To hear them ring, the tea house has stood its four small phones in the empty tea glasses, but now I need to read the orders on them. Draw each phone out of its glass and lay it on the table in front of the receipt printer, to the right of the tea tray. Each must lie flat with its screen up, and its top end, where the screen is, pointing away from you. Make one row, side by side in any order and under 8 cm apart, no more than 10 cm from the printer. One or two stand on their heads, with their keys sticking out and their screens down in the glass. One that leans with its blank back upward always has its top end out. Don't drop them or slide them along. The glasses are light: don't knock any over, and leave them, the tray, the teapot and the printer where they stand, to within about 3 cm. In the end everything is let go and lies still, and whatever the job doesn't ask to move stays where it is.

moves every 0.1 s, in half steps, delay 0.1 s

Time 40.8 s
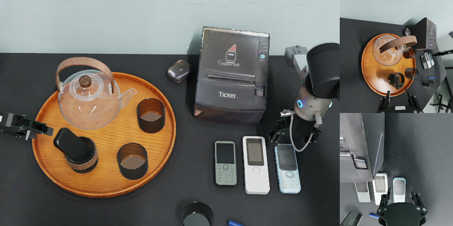C557 R562699362501600503600500496052e588614287 L435678357560578515579445472045e384606270

hold
hold
hold
hold
hold
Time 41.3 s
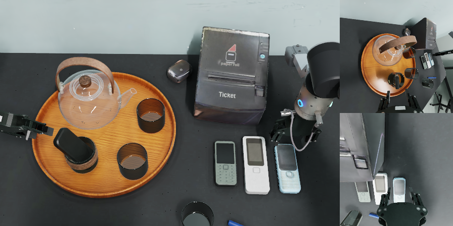C557 R562698362500600503600500496052e588614287 L435678357561578515578444472045e385606271

hold
L510512503
L520524504500496502500
L533544505
L543552506500498500500
L537546505
L524534504
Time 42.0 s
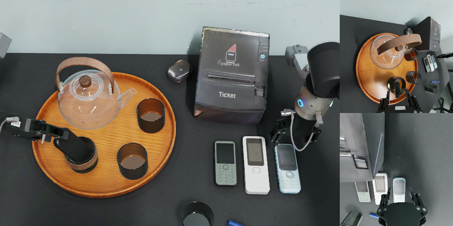C557 R562698362500600503600500496052e588614287 L441686359560578518579445474045e386609273

L515520505e509496513
L510514501e505492510
L502508502500500502460
L502502502500500500460
L500502502500500500469
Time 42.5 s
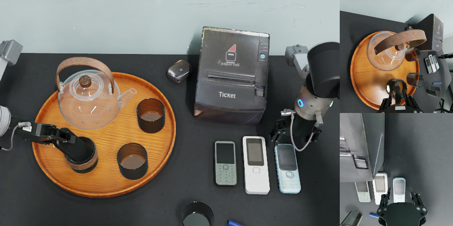C557 R562698362500600503600500496052e588614287 L444690360560578518579445474023e388609275

L498502500500500502487
L496490502500500502487
L494480503500500500487
L488452505
L485432507
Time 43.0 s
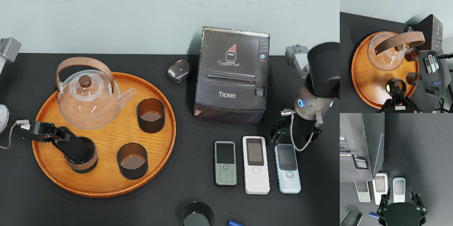C557 R562698362500600503600500496052e588614287 L443688360560578517580445475014e388608274

L487440511
L491440509510506499490e491468493
L494432503514514497490e487464487
L492450505512510499490
L498458502516514496490
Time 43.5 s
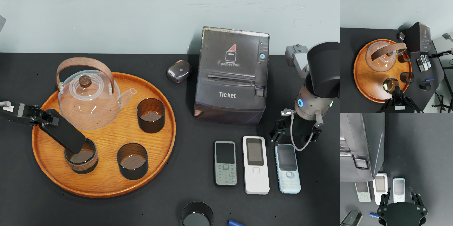C557 R562698362500600503600500496052e588614287 L441672361562576518577445467014e385602272

L504452496524524496490
L506442499527524493490
L510446497527524493490
R500498500502498504500e510488497 L515452493526526496490
R500494500505494506500e518486494 L517454492526526494490
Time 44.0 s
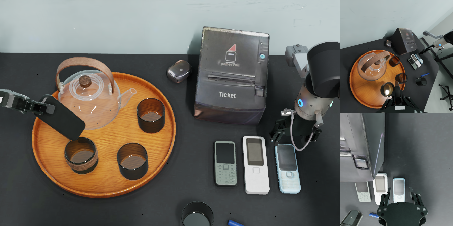C557 R562698362499600504600501496052e589613287 L443660360569569520565452441014e382599268

R506484497509488507500 L523456492527526493490
R495478494511482513500 L523460490528526495490
R497474488511478515518 L529462485527526493490
R494474482512476517518 L529462487527526493490
R494470480510478517512e549472465 L533466485526526494490
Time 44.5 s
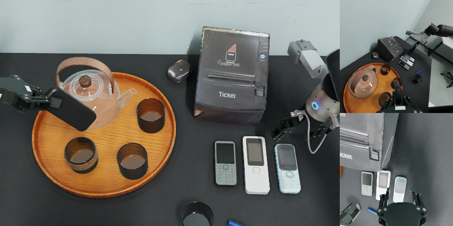C557 R562693362490599513599509511063e597611281 L449650357578560518545467417014e381598266

R494470478510480517500e545462468 L537468486526526494490
R500464480511480513500 L539470484527526493490
R498464476511480513500 L540474482527526493490
R492464475511480515500 L544478480526528496490
R492460475512480517500e535466463 L546480480526528496490
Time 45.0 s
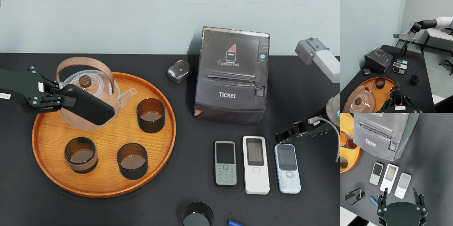C557 R560684357474595519593520531069e608605273 L458643352585552513522487403014e381598266

R491458471512480517500e533462463 L550482479527526493490
R497456468511478515500 L550484479527526493490
R493454467511478515500 L552488479526528494490
R491454465512478517500 L554488477526528494490
R486454461512476517500 L554490477526526494490
